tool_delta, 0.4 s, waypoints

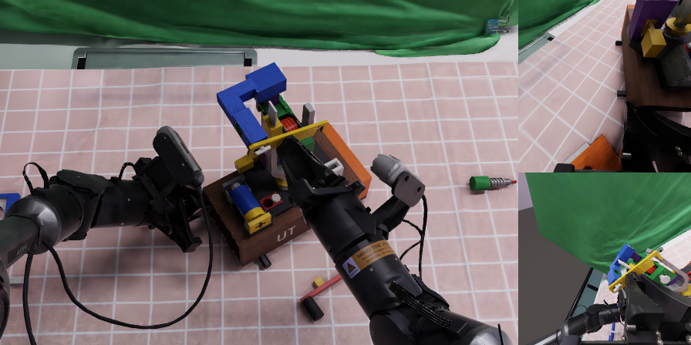R 37 621 378, -49 1 87, 47 85 25, 15. L -78 826 423, 61 70 37, 52 0 -85, 7. Camera 861, 0 87 49, 100 0 0

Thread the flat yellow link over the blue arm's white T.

R492507498500500532485 L500500500500500500493
